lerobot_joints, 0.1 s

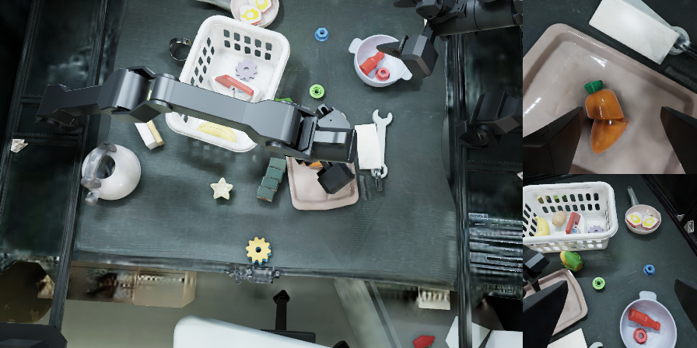R joints -20 59 70 -56 -1 -1, 100 -197 278, 25 66 -71, 94 -35 1, 86. L joints -11 142 129 -52 -13 -44, -71 -116 69, 14 -44 -89, -82 -56 15, 61. Camera -294 13 896, 20 1 -98, 3 -100 0
{"right_j1.pos": -20.4, "right_j2.pos": 58.6, "right_j3.pos": 69.6, "right_j4.pos": -56.1, "right_j5.pos": -0.6, "right_j6.pos": -0.9, "right_grip.pos": 100, "left_j1.pos": -11.3, "left_j2.pos": 142.1, "left_j3.pos": 129.1, "left_j4.pos": -52.1, "left_j5.pos": -12.5, "left_j6.pos": -44.2, "left_grip.pos": 71}

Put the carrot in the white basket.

{"right_j1.pos": -20.4, "right_j2.pos": 58.6, "right_j3.pos": 69.6, "right_j4.pos": -56.1, "right_j5.pos": -0.6, "right_j6.pos": -0.9, "right_grip.pos": 100, "left_j1.pos": -11.8, "left_j2.pos": 144.4, "left_j3.pos": 131.0, "left_j4.pos": -52.3, "left_j5.pos": -16.6, "left_j6.pos": -50.2, "left_grip.pos": 72}
